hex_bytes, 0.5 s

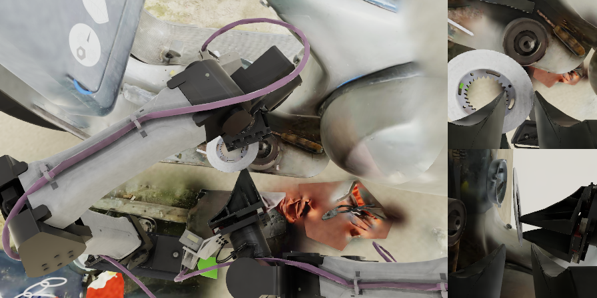R 5 561 159, -36 12 93, -14 -99 7, 28. L 16 550 245, 8 90 43, 95 -20 26, 31. Camera 736, -5 93 37, 100 6 0

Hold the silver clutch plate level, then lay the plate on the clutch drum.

8007FC8A97F48057E2C77800800800800800800FFF
